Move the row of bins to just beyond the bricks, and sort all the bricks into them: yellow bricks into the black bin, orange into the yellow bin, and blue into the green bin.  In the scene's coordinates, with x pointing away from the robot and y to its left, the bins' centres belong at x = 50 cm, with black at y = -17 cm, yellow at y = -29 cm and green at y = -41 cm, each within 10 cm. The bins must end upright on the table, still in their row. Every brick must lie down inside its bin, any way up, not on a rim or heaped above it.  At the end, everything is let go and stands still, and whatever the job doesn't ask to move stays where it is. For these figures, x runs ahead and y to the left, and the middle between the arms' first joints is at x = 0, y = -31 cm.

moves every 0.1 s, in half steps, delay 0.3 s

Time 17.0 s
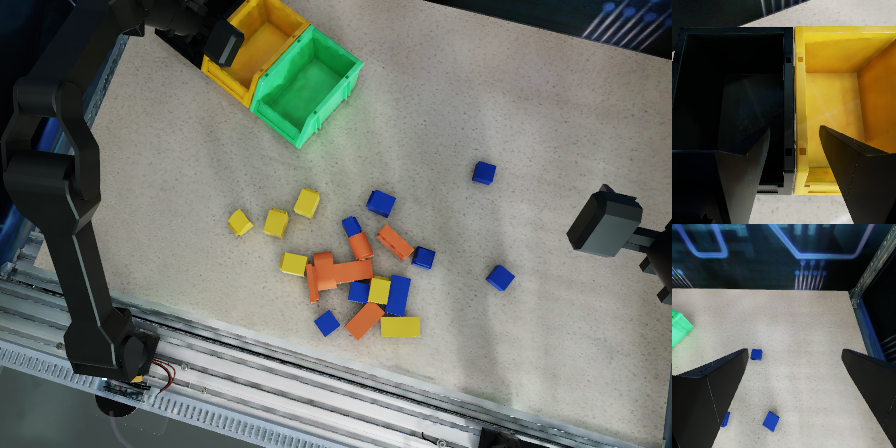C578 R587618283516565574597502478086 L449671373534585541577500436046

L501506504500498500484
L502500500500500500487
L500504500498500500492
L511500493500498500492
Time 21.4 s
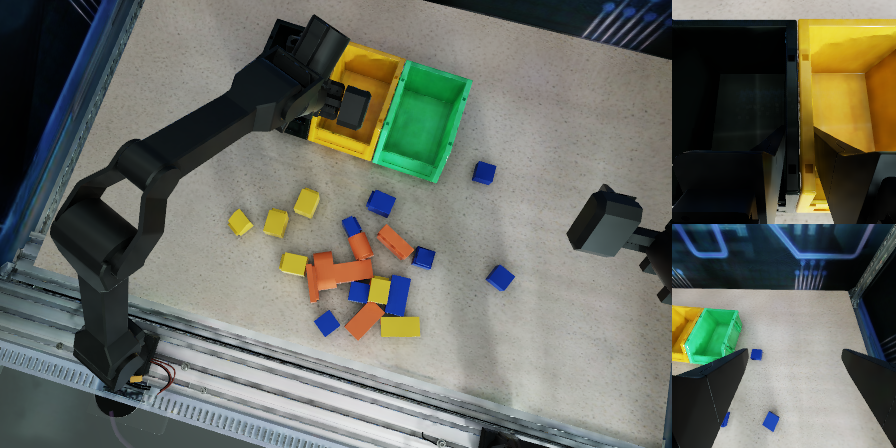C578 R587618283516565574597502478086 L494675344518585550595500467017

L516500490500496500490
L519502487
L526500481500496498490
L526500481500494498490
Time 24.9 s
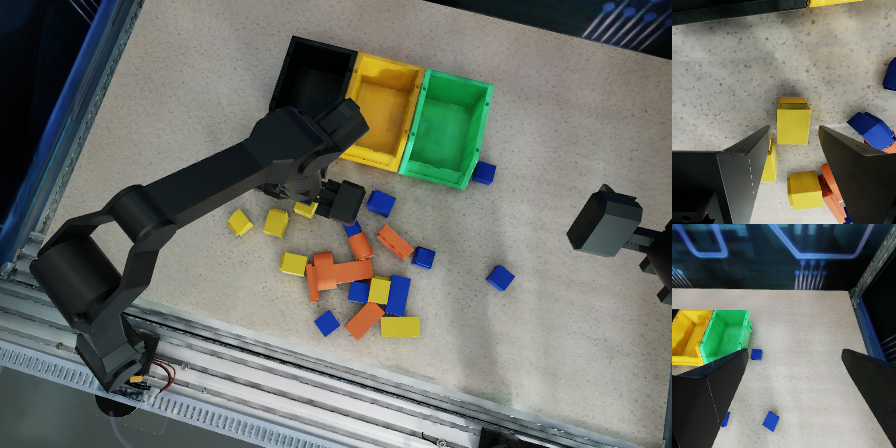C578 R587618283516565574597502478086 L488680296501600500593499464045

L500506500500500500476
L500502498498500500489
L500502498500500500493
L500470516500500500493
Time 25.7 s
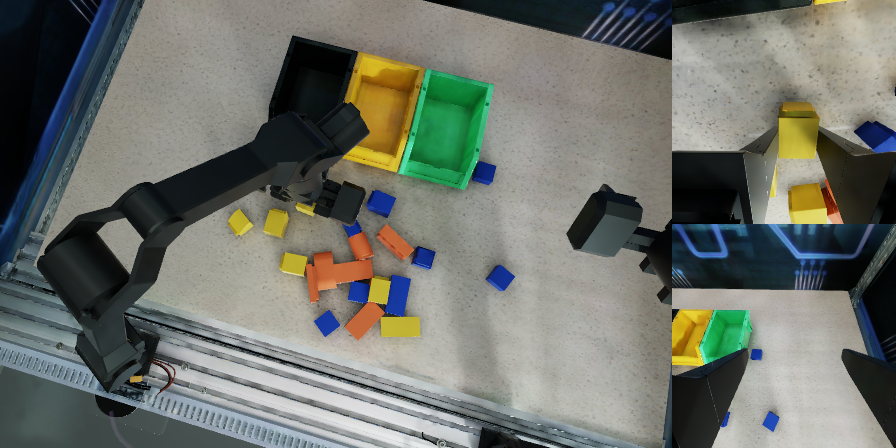C578 R587618283516565574597502478086 L488681298500600501593500464028

L502414586513460493500
L501450551507476496500
L498484515502492500500
L502506500500502502490
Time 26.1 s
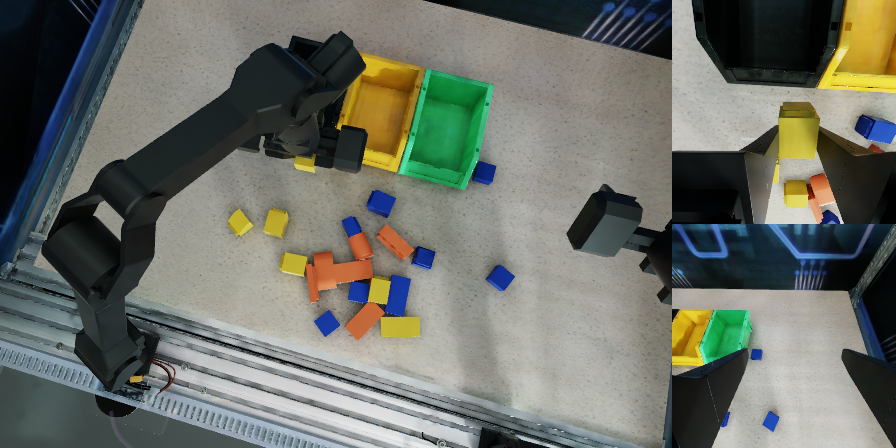C578 R587618283516565574597502478086 L489664313503600508599498483028

hold
L498500500500500500504
hold
hold
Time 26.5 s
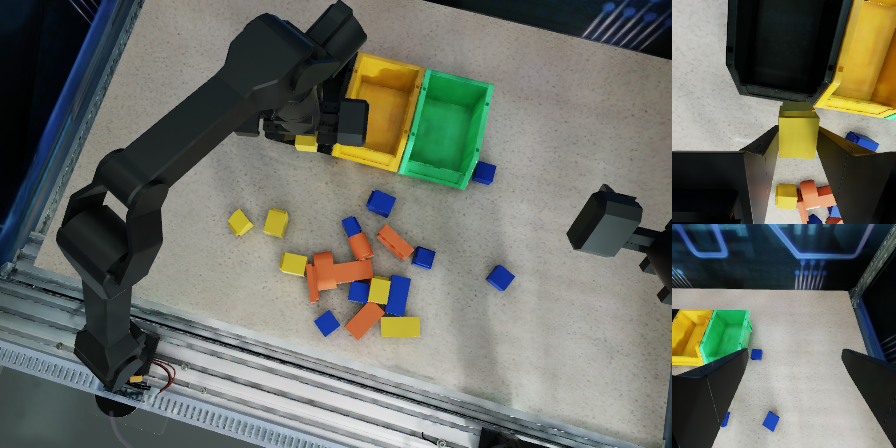C578 R587618283516565574597502478086 L489660317503599511599498490028

hold
L500500500500500500490
hold
L501502506502496500504
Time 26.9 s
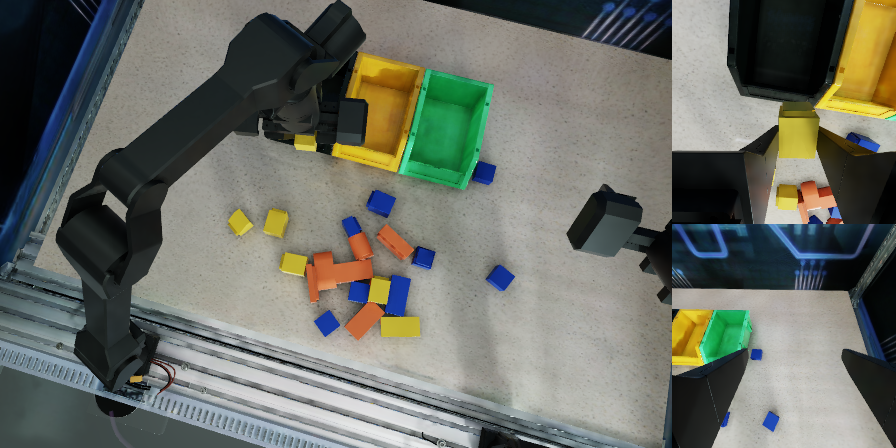C578 R587618283516565574597502478086 L488660318503599511600498490028

L504512522504486499500
L506524546510470498500
L505532567515456496500
L504540581519448495490
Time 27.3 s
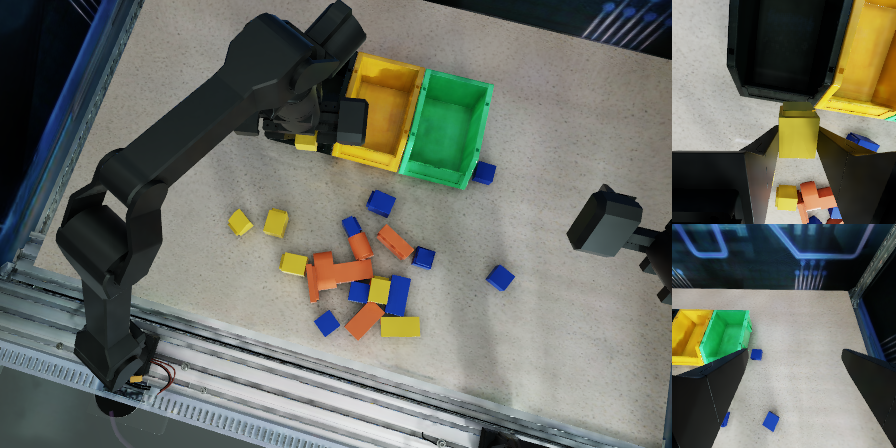C578 R587618283516565574597502478086 L489660318503599512600498492028

L505542590521442493490
L501546593522438488504
L498546589523440486500
L496542582521444486500
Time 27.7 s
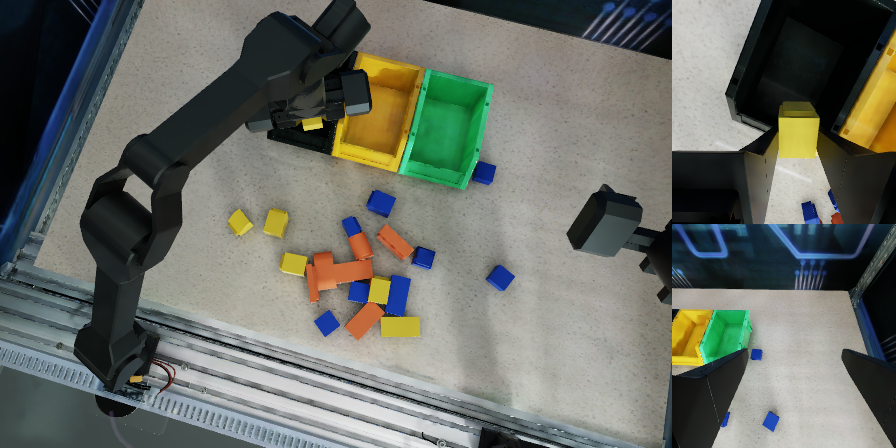C578 R587618283516565574597502478086 L490667332500597523598495522028

L495534567520452489490
L495526551516462490490
L496518532511476493504
L497508513503490497500
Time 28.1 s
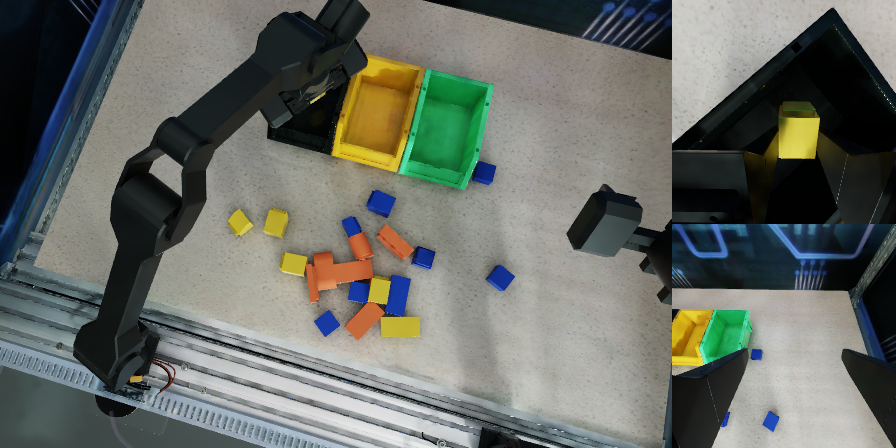C578 R587618283516565574597502478086 L489677348495593537581482556028

L499500504
L500498500500500500490
hold
L500500500500500500504
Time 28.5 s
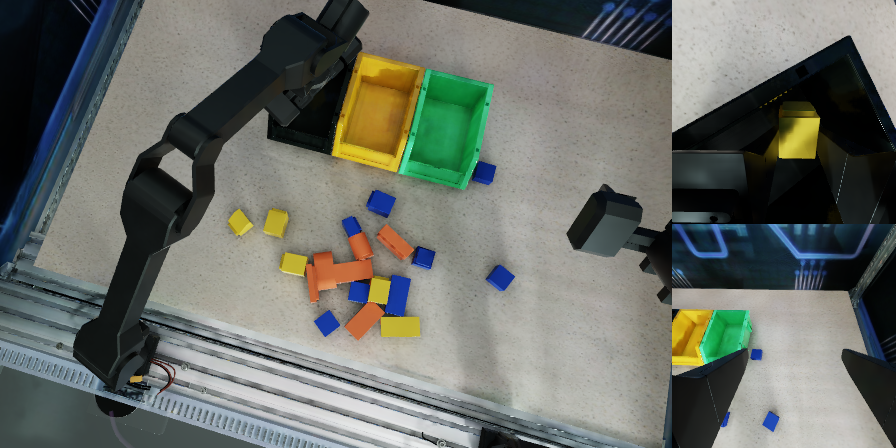C578 R587618283516565574597502478086 L489680354492591541571476566028

hold
hold
L500500502500500500514
L500498500502500500512
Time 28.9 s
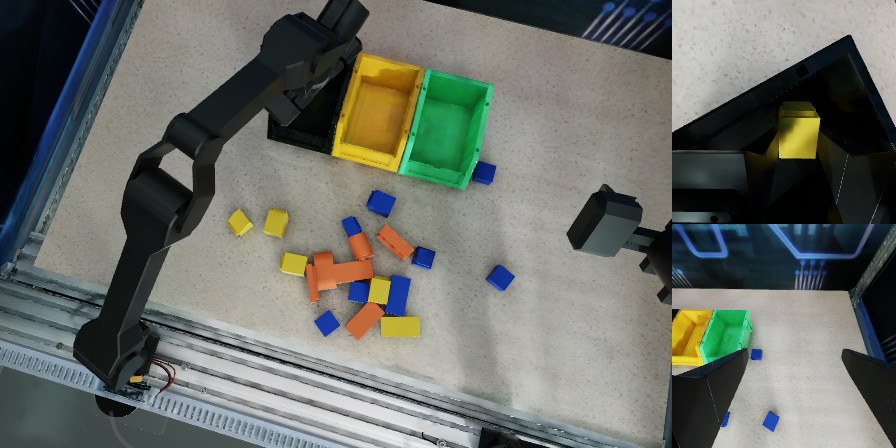C578 R587618283516565574597502478086 L489680354492591541571476566028

L500496500502500500508
L500492498
L500456492505500497500
L502424483509500494500
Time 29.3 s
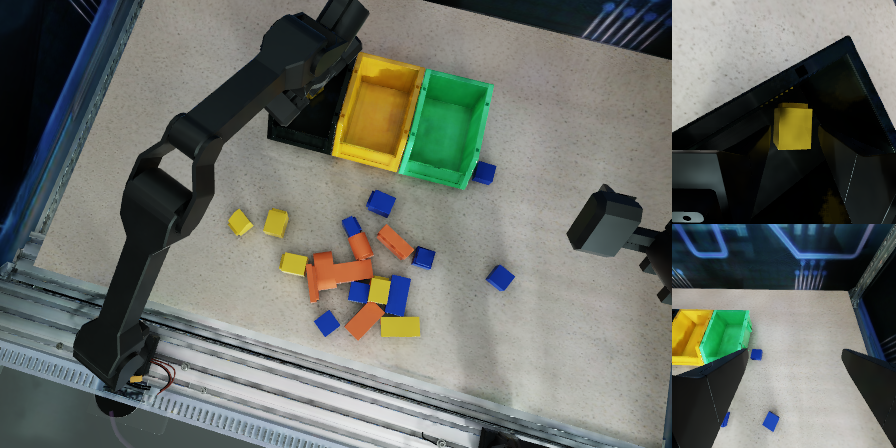C578 R587618283516565574597502478086 L489680354492591542571476566040

L498414461500516498504
L489422443489530505505
L492458461491524506500
L498486486496508501500
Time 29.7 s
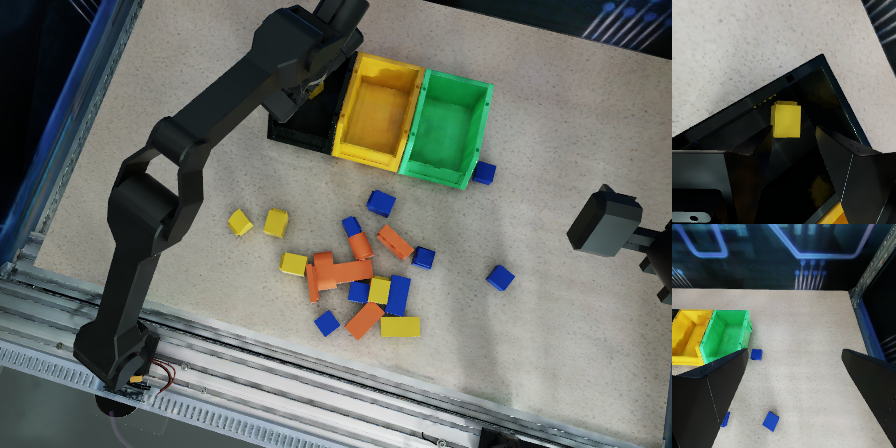C578 R587618283516565574597502478086 L489670351495589545572472564041

hold
hold
hold
hold
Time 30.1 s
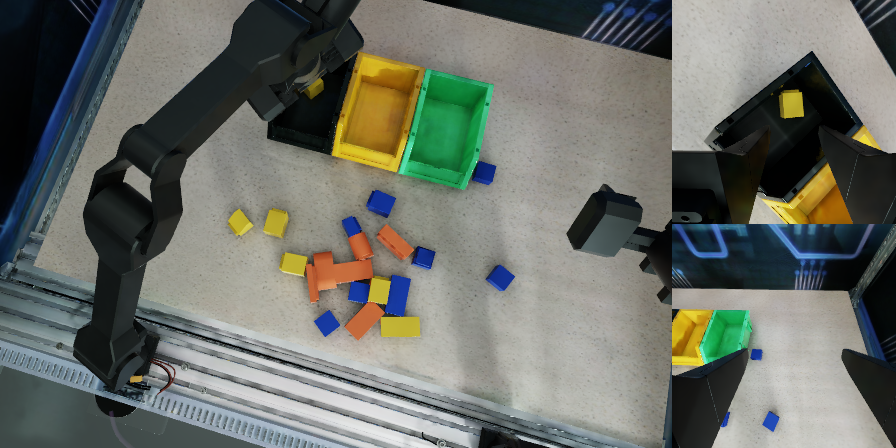C578 R587618283516565574597502478086 L488662345499591541580476556045

L500502494499502502500
L499506482497510503500
L500514461491520506500
L502520437486530510500
L500524419483538513500
L494528404481544513500
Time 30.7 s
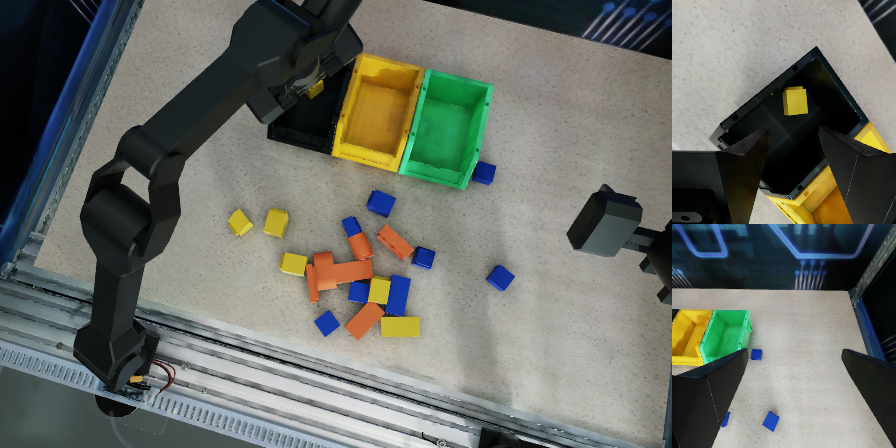C578 R587618283516565574597502478086 L488663343499592539582479553045

L487534394478546512500
L481536385476548510500
L474536383476550510500
L468536384478550510500
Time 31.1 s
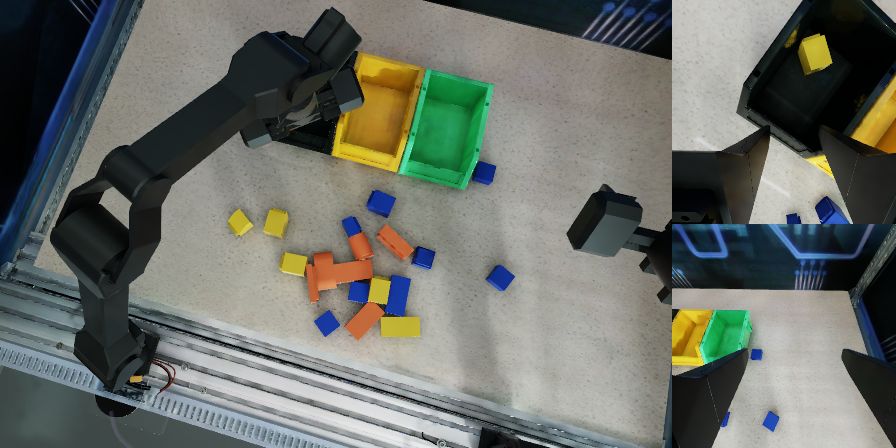C578 R587618283516565574597502478086 L487667326501596527594491532045

L463536390479546507500
L464532402481540505500
L468524417485532504500
L473520437488524503500
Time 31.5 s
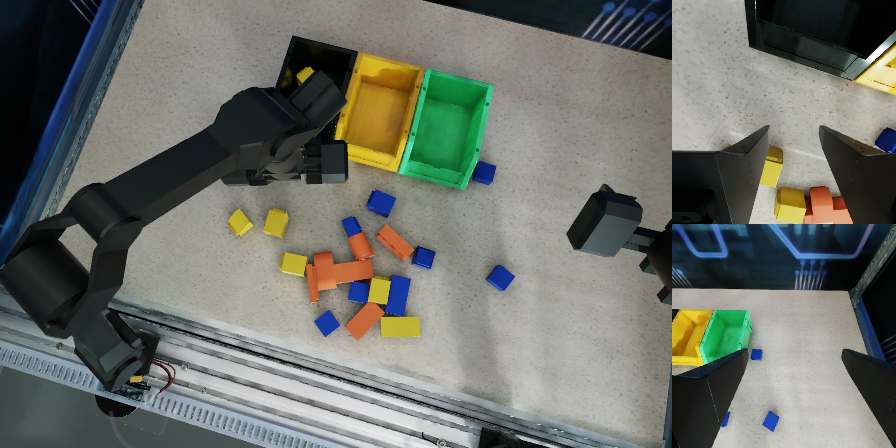C578 R587618283516565574597502478086 L481674303501599510600499499045

L484512463494516501500
L494504485498508500500
hold
hold
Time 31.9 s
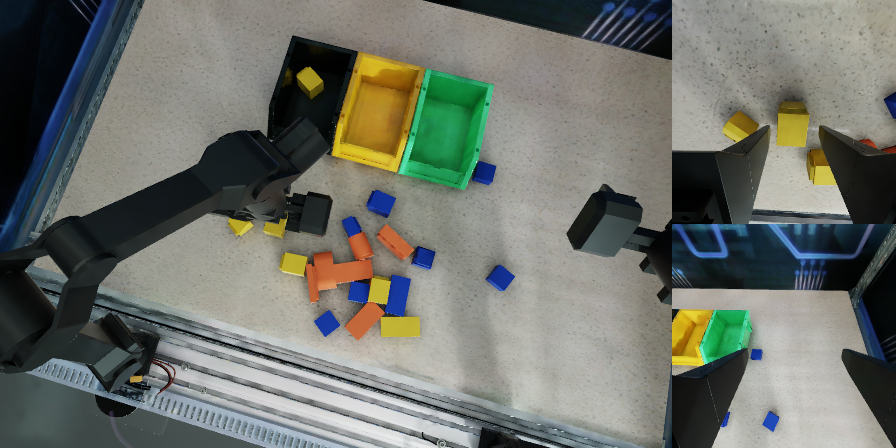C578 R587618283516565574597502478086 L475678288500600500598500479045

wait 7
L502512500500500498500
L504522499501504498500
L502530501
L500530500
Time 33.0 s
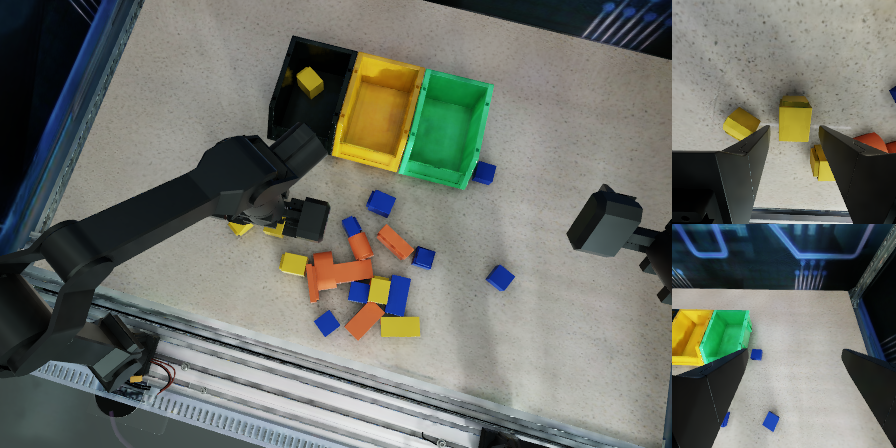C578 R587618283516565574597502478086 L475678287500600500597500477045

L500520500500500500476
L500508500500500500476
L502504500500500500489
L500504500500500500493
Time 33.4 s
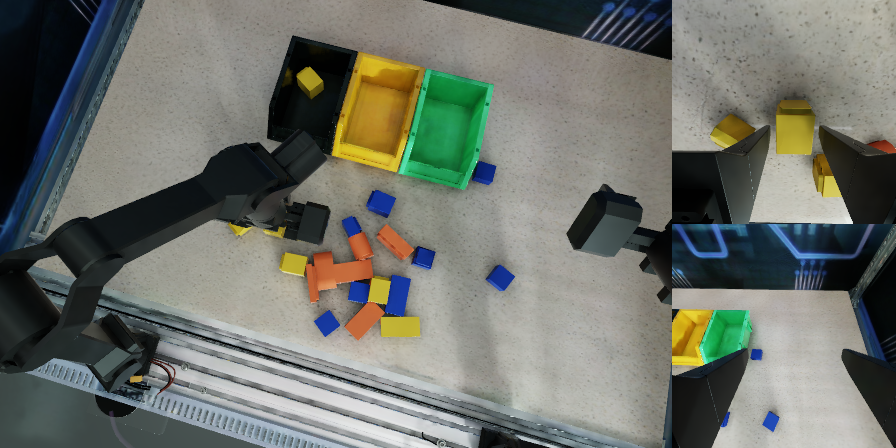C578 R587618283516565574597502478086 L475683287501600500597499476038

L504472515498500500493
L510440532498500500493
L522424560510502489490
L526428578517502479490
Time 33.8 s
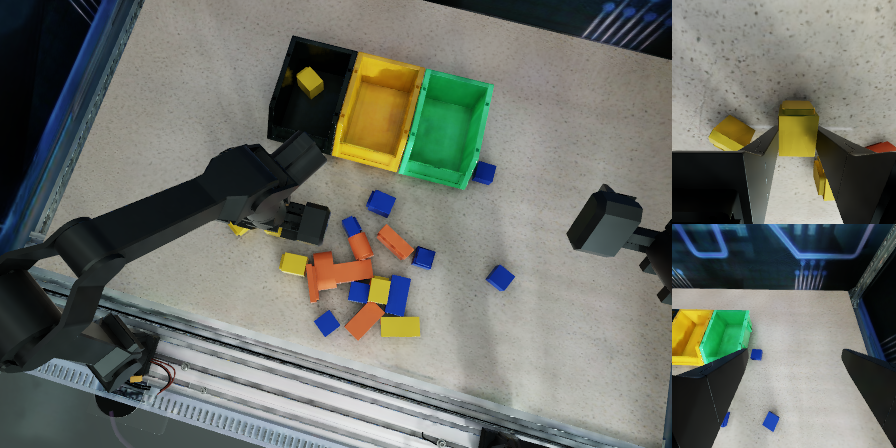C578 R587618283516565574597502478086 L475683287501600501597499476028

L531432589520500472490
L532432591520500472504
L532436593520500472500
L532436593520502474500
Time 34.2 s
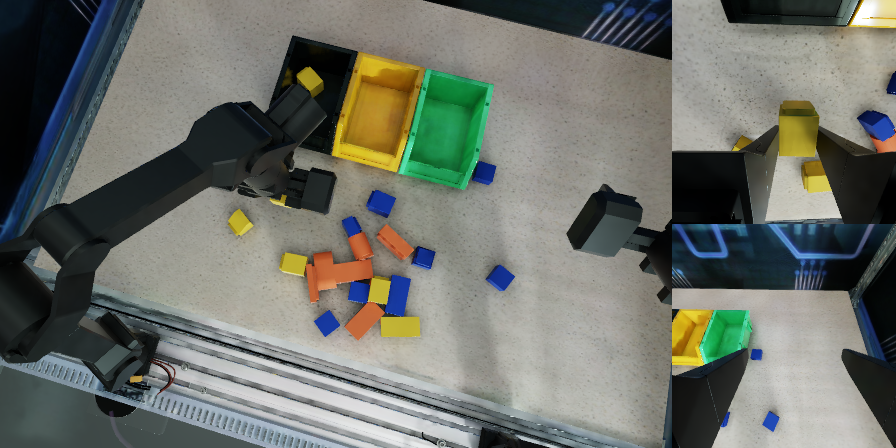C578 R587618283516565574597502478086 L479670300510599507597492475028

L520462555512502484500
L506488517505500495500
hold
hold
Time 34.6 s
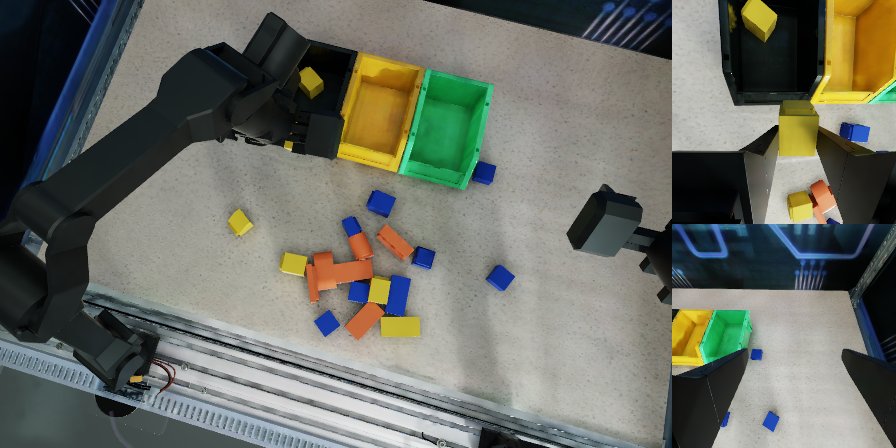C578 R587618283516565574597502478086 L485658317528594520594478473028

hold
hold
L505506513500500500490
L518524545
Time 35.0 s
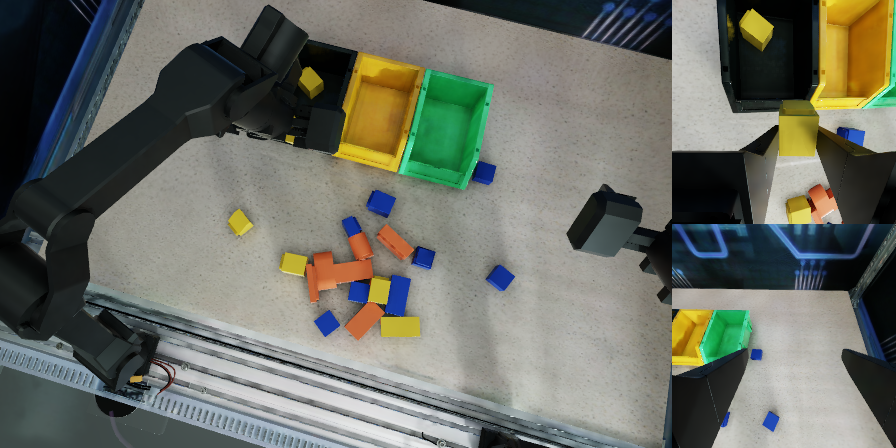C578 R587618283516565574597502478086 L486658318529594520593477473028

L533548578500502500504
L538574600
L535586603
L526582586
L514556556500500500490
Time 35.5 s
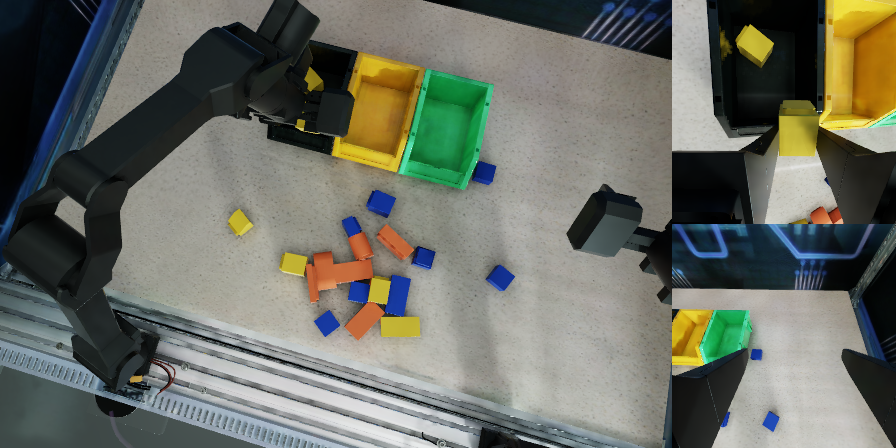C578 R587618283516565574597502478086 L490665329529594520593477473028

L508524523
L503504505500500500504
hold
hold
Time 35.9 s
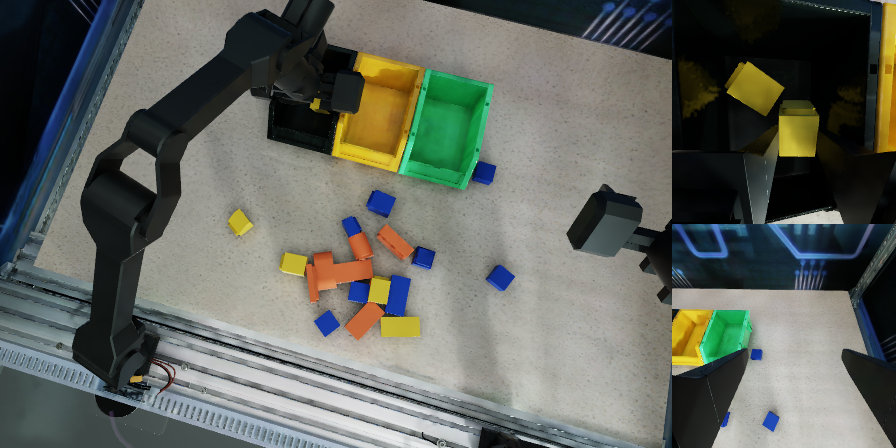C578 R587618283516565574597502478086 L494679343528594520594477473028

L500498500500502500490
hold
L502500500500500500514
L500498502502500500514
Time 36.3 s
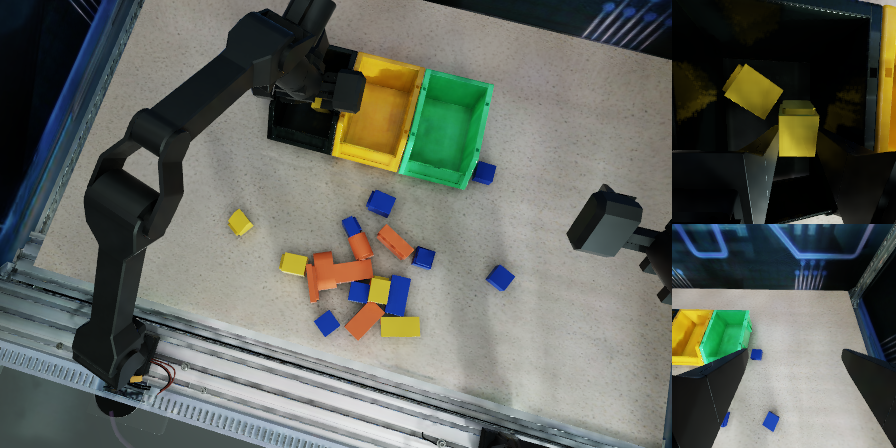C578 R587618283516565574597502478086 L494679343528594520594477473028

L498496499500500500510
L497494497
L487458489
L477428483
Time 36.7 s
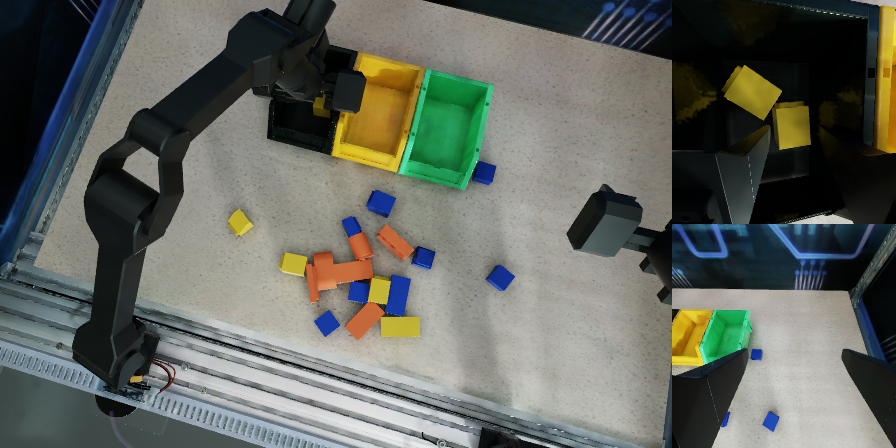C578 R587618283516565574597502478086 L494679343529594520593477472041

L486430469502514508505
L503452456504530515505
L512464449503540520500
L510462452503538520500
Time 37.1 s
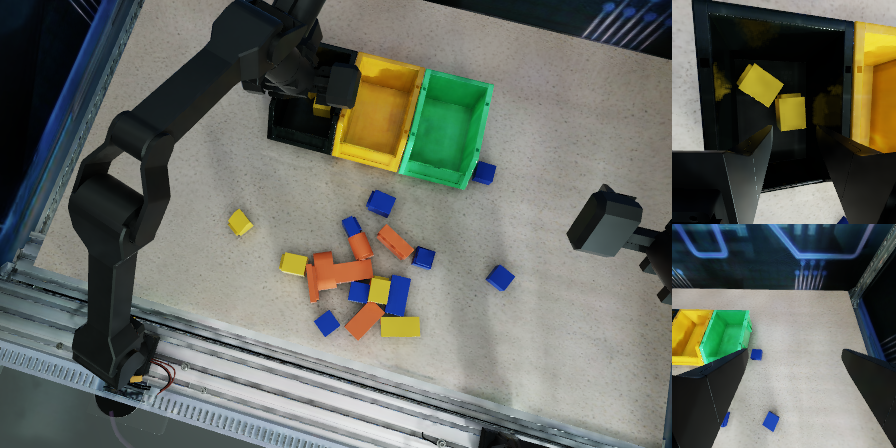C578 R587618283516565574597502478086 L492670341528594519593478472041

L505476472501522512500
L502490491501506504500
hold
hold
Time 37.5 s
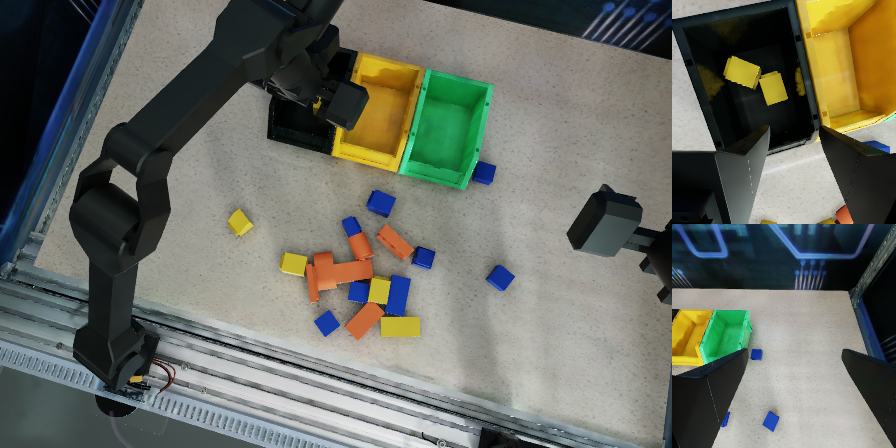C578 R587618283516565574597502478086 L493662332521597514585489449046

hold
hold
L508502490500502500500
L531508459496504501500
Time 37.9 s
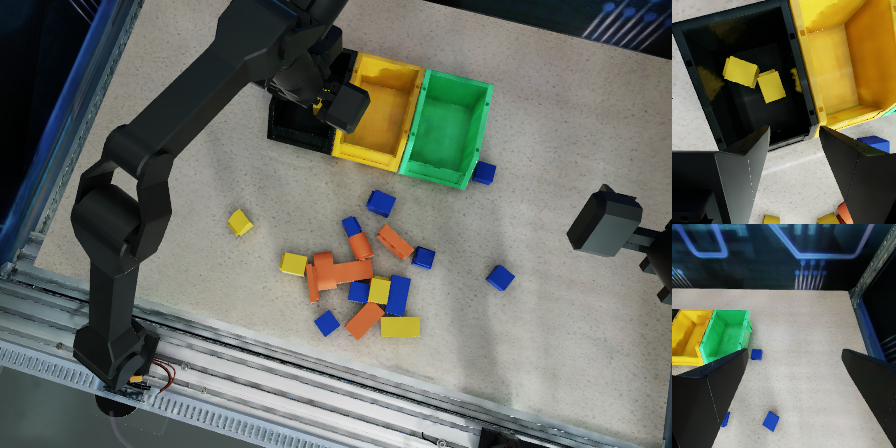C578 R587618283516565574597502478086 L493662332521597514585490448046

L561520414493508504500
L581530372489512507500
L584534338488514509500
L573536312487516512500
L557540295489516513500
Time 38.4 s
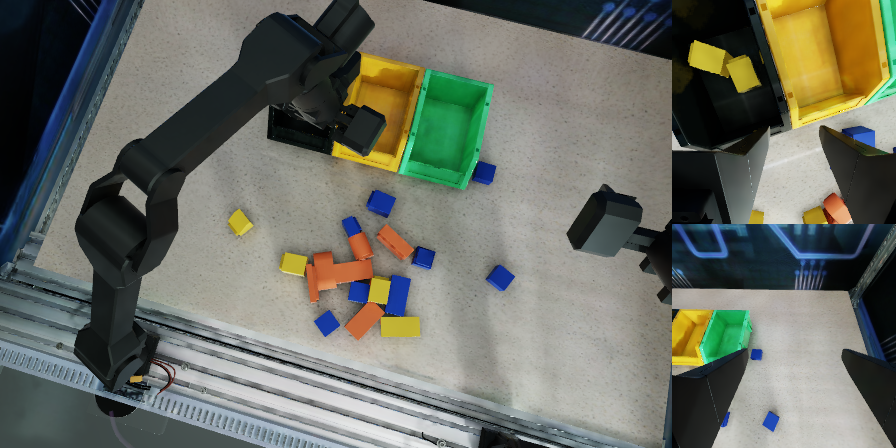C578 R587618283516565574597502478086 L501664320519598510583489445046

L535540291491516515500
L509540303494516516500
L490534325497514513500
L480528357501512510500
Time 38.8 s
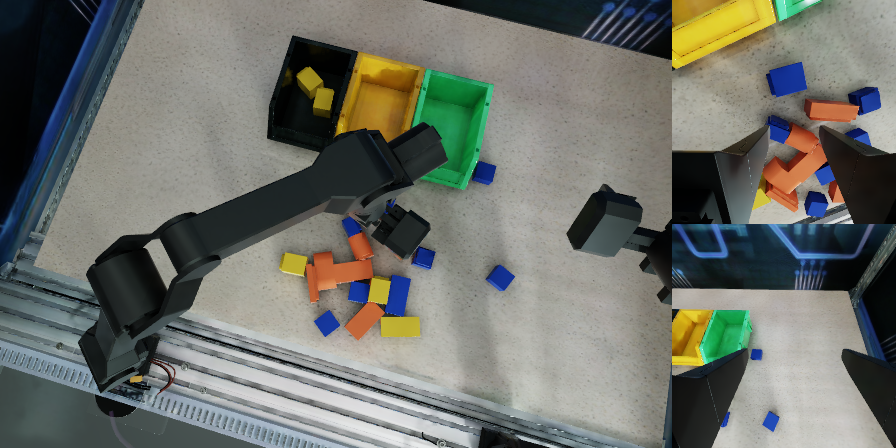C578 R587618283516565574597502478086 L515671282511599501577492437046

L476522392500508508500
L482512439500506506500
L490504478
L497500497
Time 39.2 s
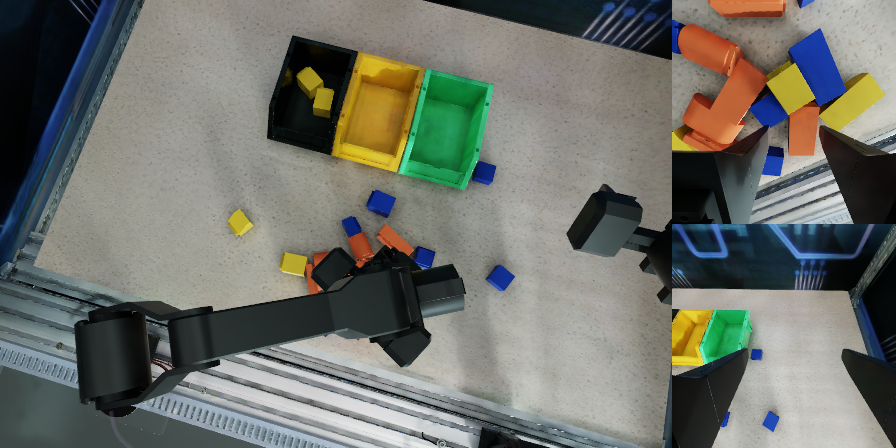C578 R587618283516565574597502478086 L513677249502600499571498430046

hold
hold
hold
L500512502502498500500
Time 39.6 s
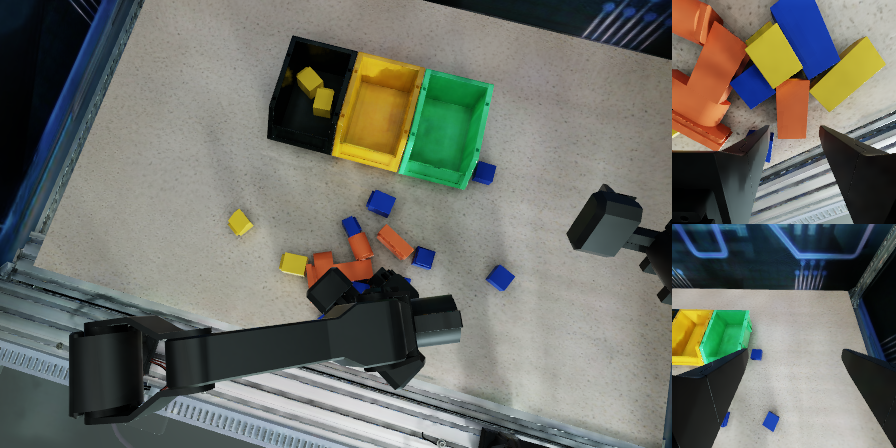C578 R587618283516565574597502478086 L511678244500600499570499429046

L499524502
L500528502
L500526500
L500526500
L500526500
L498516500500498500475
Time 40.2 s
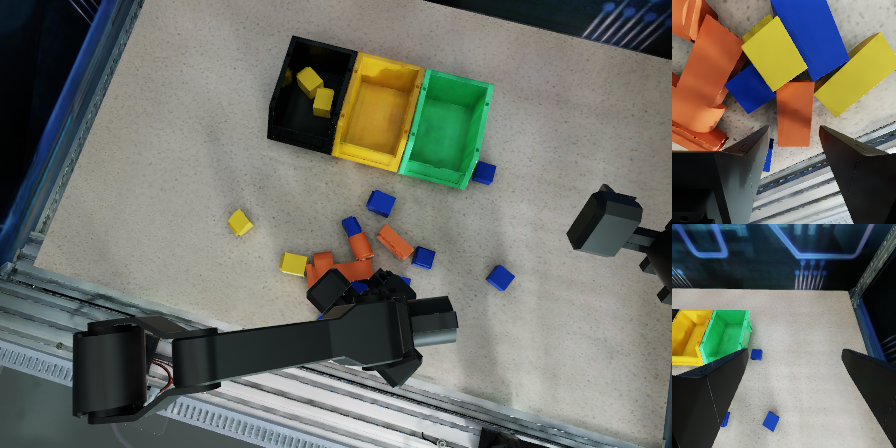C578 R587618283516565574597502478086 L511682245501600500571500429046

L500506500500498500475
L500502500500498500489
L500502500500500500494
L500462500500500502494
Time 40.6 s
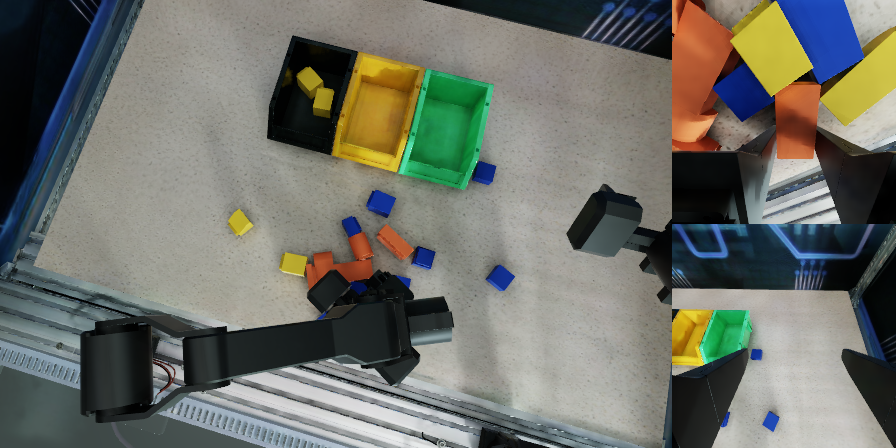C578 R587618283516565574597502478086 L511686245501600500571500430030

L500420500500500500494
L501408535510512499504
L501422568520524499500
L505430592526530497500
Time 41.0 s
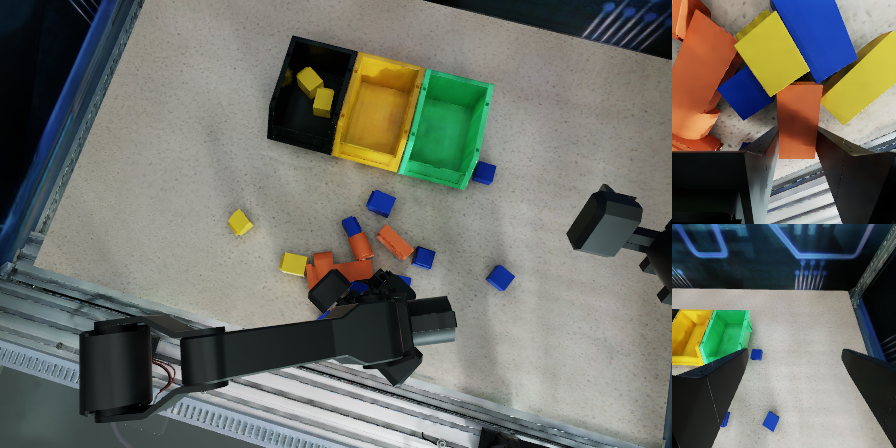C578 R587618283516565574597502478086 L511682245500600500571500430028

L503432592528530497500
L503436592526530497500
L504436594526530497500
L504436596526530497500
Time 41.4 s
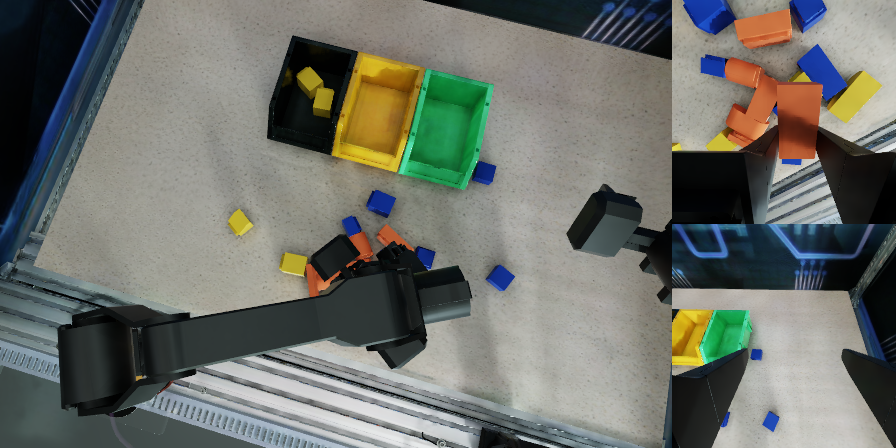C578 R587618283516565574597502478086 L512666258503599513560509420028

L504436594528530497500
L504436594526530497500
L504436594526530497500
L504436596526530497500
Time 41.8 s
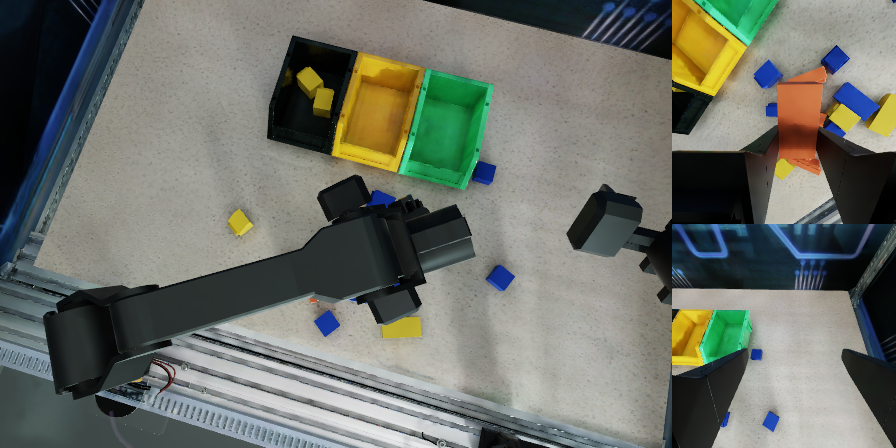C578 R587618283516565574597502478086 L513654277509595528542522412028

L504436596526530497500
L504436594526530497500
L506438594526530497500
L504464555516518498500
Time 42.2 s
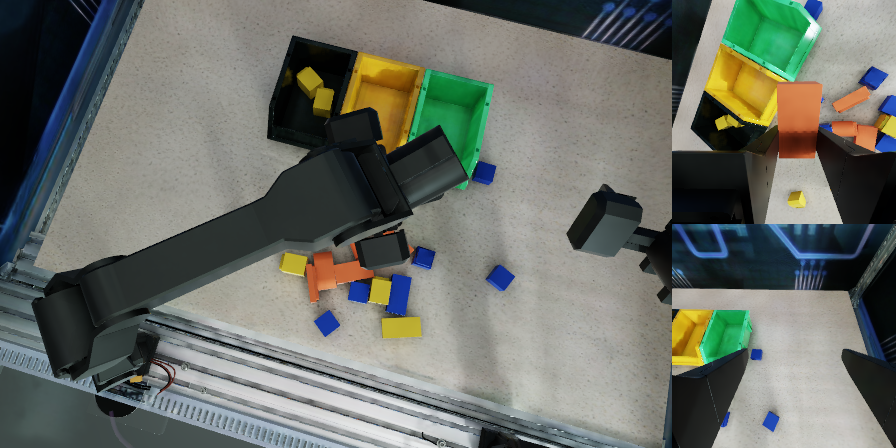C578 R587618283516565574597502478086 L514641296519589541523537410028

L504488515506506499500
L503502497
hold
hold
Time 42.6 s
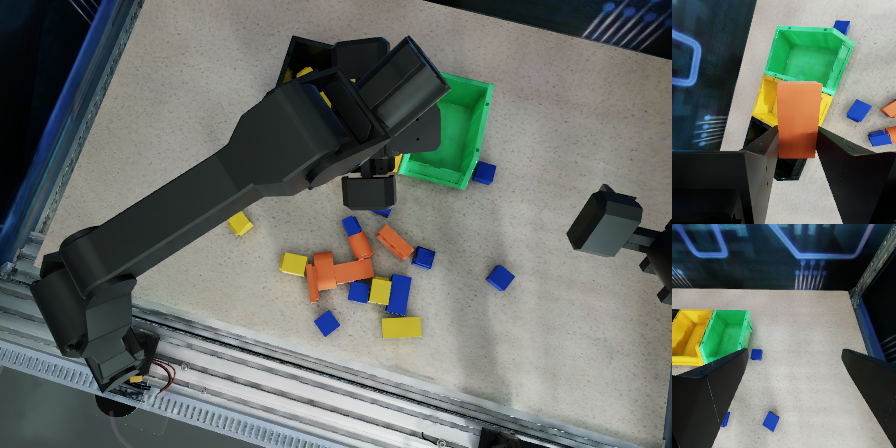C578 R587618283516565574597502478086 L515632311528582549509548413028

hold
hold
hold
L505518513499502502500
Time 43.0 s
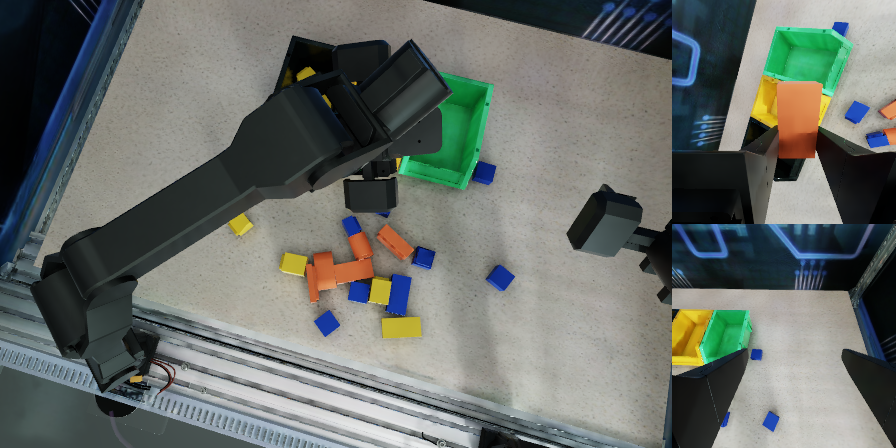C578 R587618283516565574597502478086 L515632311529582549510548413028

L516570547496502507500
L522634587491500515500
L514684612488500518500
L497700610486500516500
L487680592488500511500
L486620557492500508500
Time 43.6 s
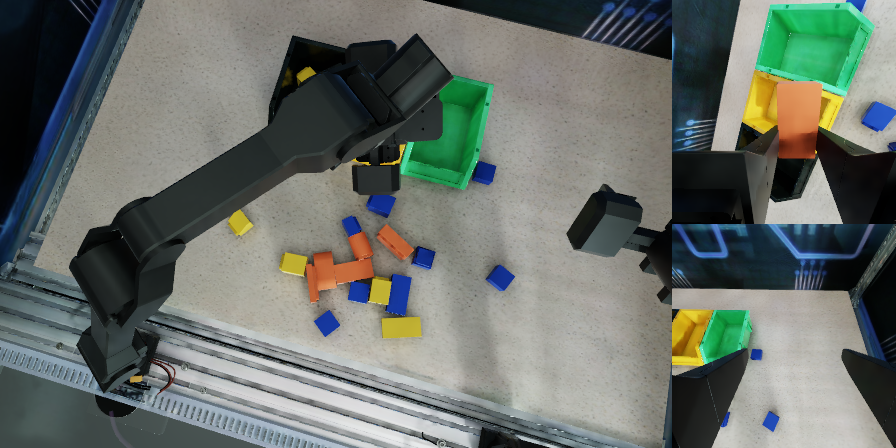C578 R587618283516565574597502478086 L517650322523586545507545411028

L495550522
L501506504
hold
hold
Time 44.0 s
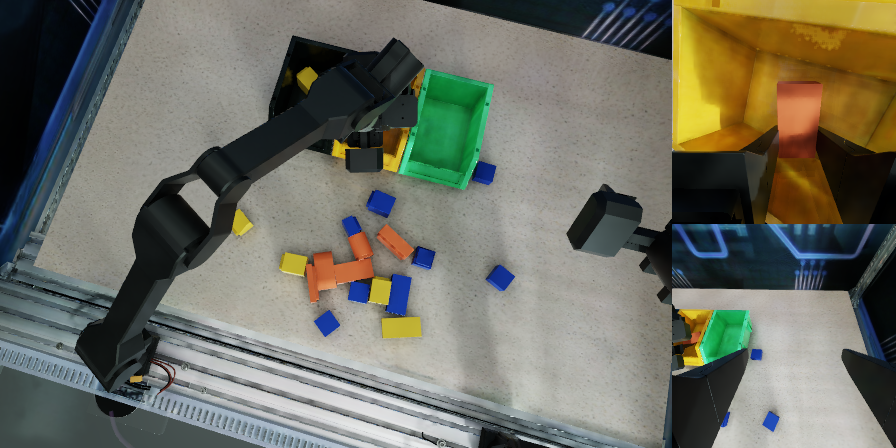C578 R587618283516565574597502478086 L514681337516591539504538408028

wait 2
L500498500502500500514
L498500500500500500513
L498496499500500500509
L499490496
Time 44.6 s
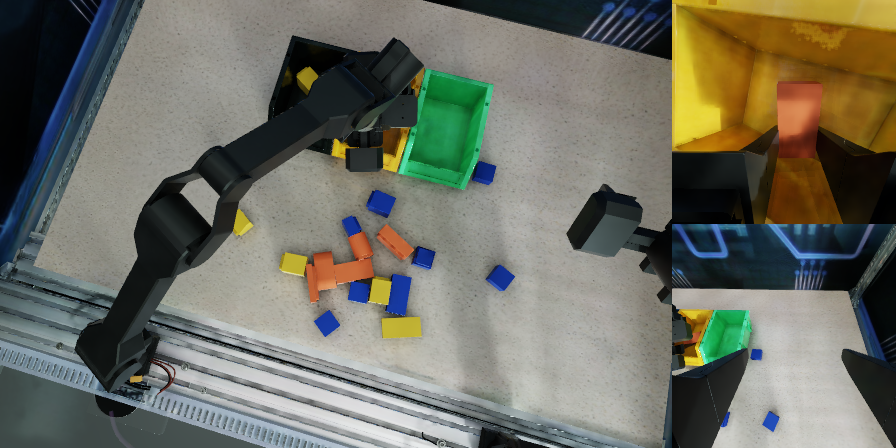C578 R587618283516565574597502478086 L515681337516591539503539408029

L491464480
L485434467
L492422446486510503516
L500426430473520509516
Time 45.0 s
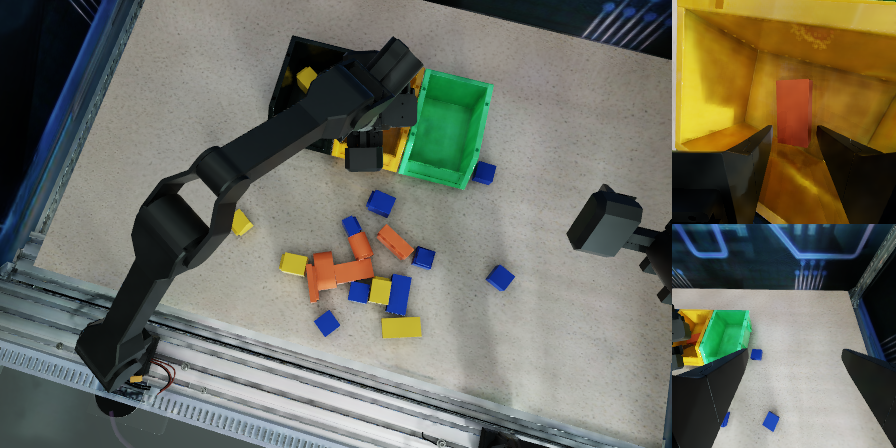C578 R587618283516565574597502478086 L514679336516591539503539408041

L502456452479514505507
L500486484494506501500
L500504502
hold
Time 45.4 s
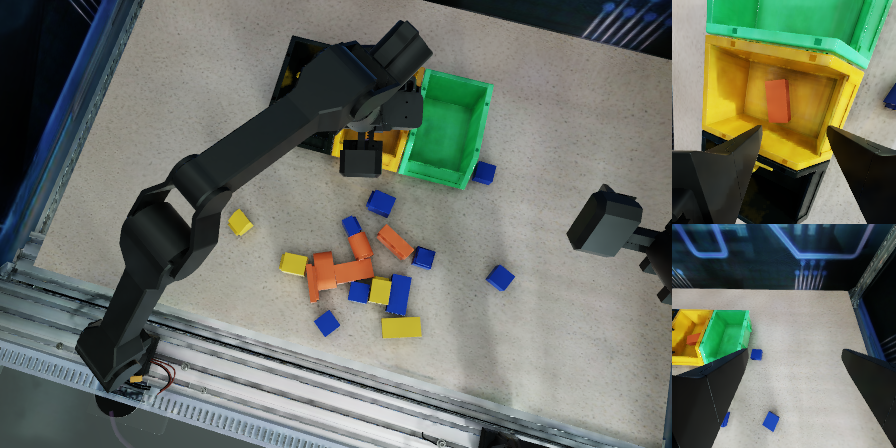C578 R587618283516565574597502478086 L514665326517595528496529404057

hold
hold
hold
L513508472496502501500
